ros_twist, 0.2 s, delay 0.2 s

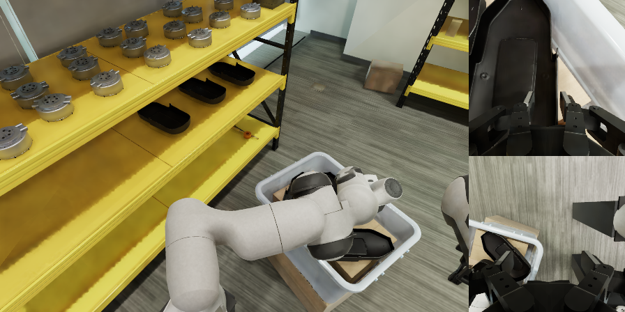R 330 -254 301, -2 2 -100, -100 4 2, 85. L 723 8 -136, 33 29 -90, 61 -79 -4, 33. Camera -202 -15 959, 57 40 -72, 58 -82 -1

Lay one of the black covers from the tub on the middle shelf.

right_twist: {linear: {x: 0.000, y: 0.000, z: 0.000}, angular: {x: 0.00, y: 0.00, z: 0.00}}
right_gripper: {position: 0.085}
left_twist: {linear: {x: 0.000, y: 0.000, z: 0.003}, angular: {x: 0.01, y: 0.01, z: 0.00}}
left_gripper: {position: 0.000}
